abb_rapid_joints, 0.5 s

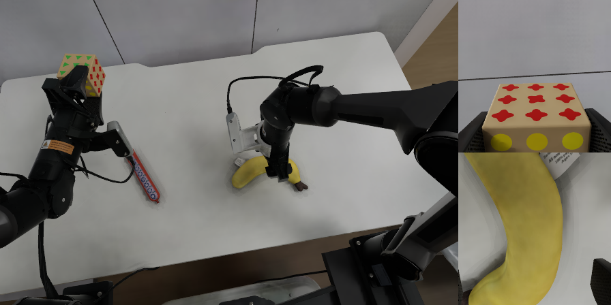R joints 35 104 -57 -3 48 -53, 247 -131 76, -3 -2 -100, 100 0 -3, 81. L joints -13 81 -24 1 -50 91, 383 208 267, 96 -25 -8, -8 2 -100, 55. Camera 13 10 711, 38 -7 -92, -18 -98 0
T_ROB_R: MoveAbsJ [34.6,103.7,-57.1,-2.9,48.4,-52.6], vmax, fine, tool0;
T_ROB_R: g_MoveTo 81.0;
T_ROB_L: MoveAbsJ [-12.8,81.1,-24.4,0.9,-49.9,90.8], vmax, fine, tool0;
T_ROB_L: g_MoveTo 55.4;

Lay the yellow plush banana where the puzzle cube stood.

T_ROB_R: MoveAbsJ [33.9,111.8,-53.3,-3.6,35.8,-49.5], vmax, fine, tool0;
T_ROB_R: g_MoveTo 62.8;
T_ROB_L: MoveAbsJ [-8.8,68.5,-35.2,0.4,12.9,86.3], vmax, fine, tool0;
T_ROB_L: g_MoveTo 15.0;
